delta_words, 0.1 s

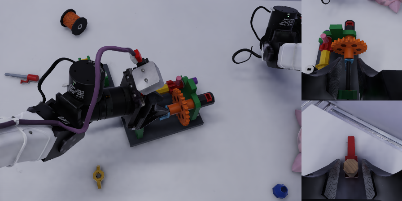R 468 687 579, 78 32 54, 57 0 -82, 38. L 52 571 296, 91 26 31, 33 -2 -94, 26. Camera 706, 5 88 47, 100 -5 0

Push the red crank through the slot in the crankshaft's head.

R right 1 down 2 away 1 tipaway 0 L right 0 close 1
